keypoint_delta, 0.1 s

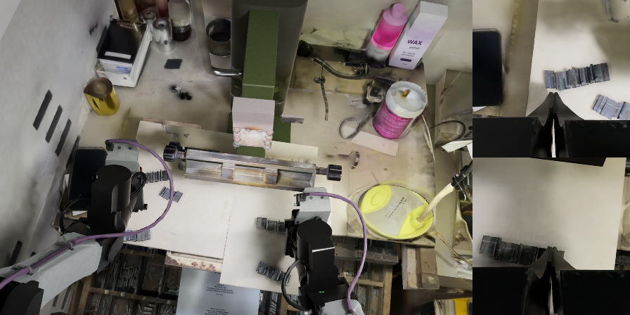R 146 875 261, -3 54 84, 100 0 3, 0. L -208 866 349, 2 56 83, 100 1 -3, 0. Camera 901, 2 90 43, 100 -2 0

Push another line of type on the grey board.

R500502498501504498501503498 L500498502501498500501498500
